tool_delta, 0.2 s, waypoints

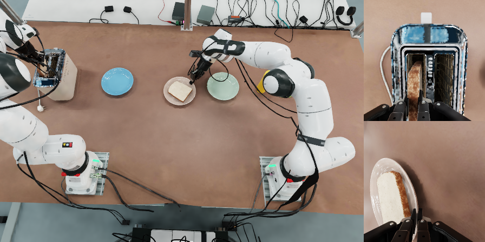R 75 1158 708, -49 77 -41, 59 64 49, 6. L -746 974 701, 0 100 0, 100 0 6, 16. Camera 1185, 1 93 36, 100 -1 0

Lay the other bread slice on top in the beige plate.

R500500500500500500494 L500500405501500501484
